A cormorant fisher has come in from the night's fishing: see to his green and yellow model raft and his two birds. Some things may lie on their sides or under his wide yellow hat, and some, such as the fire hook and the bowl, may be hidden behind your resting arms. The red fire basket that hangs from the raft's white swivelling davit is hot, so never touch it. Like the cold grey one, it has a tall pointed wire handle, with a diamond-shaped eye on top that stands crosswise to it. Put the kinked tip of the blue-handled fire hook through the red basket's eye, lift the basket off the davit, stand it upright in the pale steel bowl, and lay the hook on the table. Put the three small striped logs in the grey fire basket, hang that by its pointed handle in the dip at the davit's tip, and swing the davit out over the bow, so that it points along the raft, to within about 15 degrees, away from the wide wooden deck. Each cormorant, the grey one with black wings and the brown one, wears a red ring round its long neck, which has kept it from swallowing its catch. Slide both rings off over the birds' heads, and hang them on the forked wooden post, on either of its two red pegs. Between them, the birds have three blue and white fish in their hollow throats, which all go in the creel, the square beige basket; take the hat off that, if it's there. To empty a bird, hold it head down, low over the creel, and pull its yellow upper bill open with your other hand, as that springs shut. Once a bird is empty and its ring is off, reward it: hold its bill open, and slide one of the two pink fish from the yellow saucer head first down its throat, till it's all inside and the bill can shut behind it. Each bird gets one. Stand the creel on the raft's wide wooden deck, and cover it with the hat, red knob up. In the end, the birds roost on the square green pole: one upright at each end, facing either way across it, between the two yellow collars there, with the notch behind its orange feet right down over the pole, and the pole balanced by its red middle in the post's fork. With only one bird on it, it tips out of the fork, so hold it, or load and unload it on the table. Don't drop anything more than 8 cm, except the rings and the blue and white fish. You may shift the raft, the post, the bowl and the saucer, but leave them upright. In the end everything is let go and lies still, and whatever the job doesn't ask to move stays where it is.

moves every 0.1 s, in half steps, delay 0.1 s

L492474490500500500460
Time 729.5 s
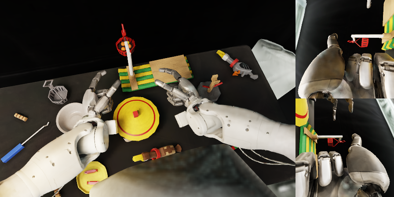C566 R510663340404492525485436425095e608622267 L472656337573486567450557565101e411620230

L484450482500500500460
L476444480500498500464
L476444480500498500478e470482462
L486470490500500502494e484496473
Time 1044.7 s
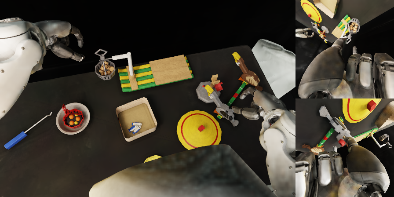C566 R584673322471591530432502427042e598653206 L448630349529595509479498598035e410588242

hold
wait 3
R500476500
R500452500
R502444500
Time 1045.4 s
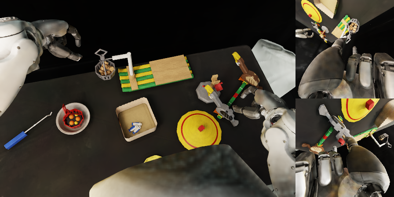C566 R584669322471591529432502427042e598653207 L447630349529595508479498598035e409588241

R500444500e467516525
R500468500e469514517
R498494501
hold
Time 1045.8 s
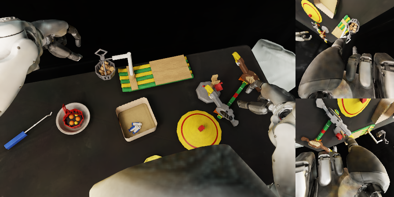C566 R584661322471591530432502427042e594655210 L447630349529595508479498598035e409588241

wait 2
R491500502e500500502
R467498508501492502500e500502510
R436498517501482502500e501502523
R406498520503474503500e502500533
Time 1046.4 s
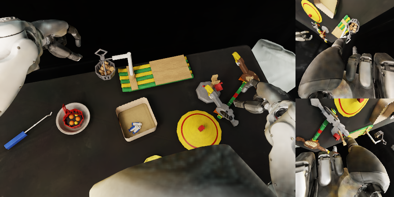C566 R579661323469591529435502424042e594655212 L447630349529595508479498598035e409588241

R382496520503466505500e503500540
R363496513503460503500e502498550
R351498502504456501500e504496552
R346504489502454499500e505492555
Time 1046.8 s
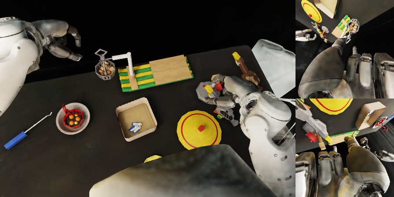C566 R551660327460589521458502409042e594655222 L447630349529595508479498598035e409588241

R348510475503452497500e505490557
R357516463501452494500e505486557
R374526452500454490500e506484557
R390534444501456488500e507482553
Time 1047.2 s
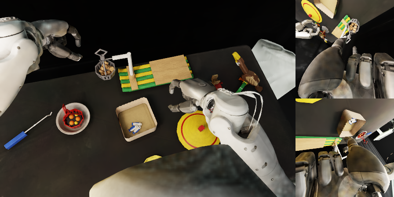C566 R519663320458590507493504400042e595652234 L447630349529595508479498598035e409588241

R412542441499460487500e506480549
R432548442499464485500e507480545
R451548447499468485500e507480539
R468546453499472485500e506482532
